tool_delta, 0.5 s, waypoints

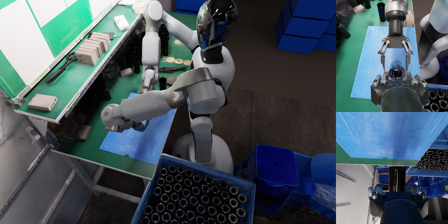R -165 936 666, -21 49 -84, 97 0 -24, 77. L -166 895 648, 13 86 49, 97 -1 -24, 46. Camera 1093, 0 77 64, 100 0 0

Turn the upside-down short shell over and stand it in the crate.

R500500432500500500501 L434528460505489484484
